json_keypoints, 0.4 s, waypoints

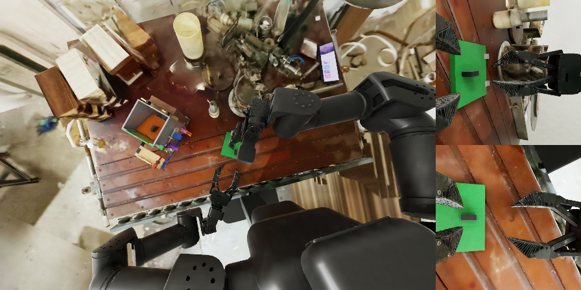R 256 61 68, -36 20 -91, 49 87 0, 28. L 181 113 47, 79 -56 -25, -57 -82 2, 55. Camera 288 136 700, 1 1 -100, -25 -97 -1
{"right": {"points": [299.0, 36.8, 177.0, 244.3, 40.4, 67.6, 267.8, 82.1, 67.8]}, "left": {"points": [85.9, 179.8, 77.5, 159.1, 81.9, 48.0, 201.9, 143.1, 46.2]}}

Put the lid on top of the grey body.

{"right": {"points": [298.9, 36.7, 177.0, 243.9, 39.6, 67.6, 268.2, 82.8, 67.7]}, "left": {"points": [75.7, 162.4, 80.2, 157.5, 73.3, 45.8, 194.3, 138.8, 45.6]}}
